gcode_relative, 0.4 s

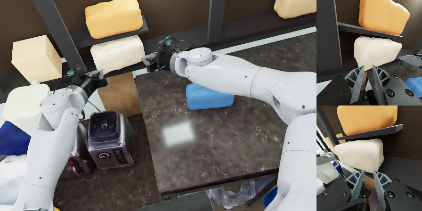R 677 -44 241, 73 60 -32, 57 -80 -19, 20. L 655 130 245, 85 -43 -31, -39 -90 20, 20. Camera -14 3 876, 59 -6 -81, -23 -97 -10

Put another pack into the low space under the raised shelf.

T1 G91 G1 X13.7 Y17.2 Z-8.9 A-1.8 B-0.3 C-6.1 S2.4
T2 G91 G1 X22.0 Y-10.3 Z-9.2 A1.9 B0.4 C3.5 S3.7
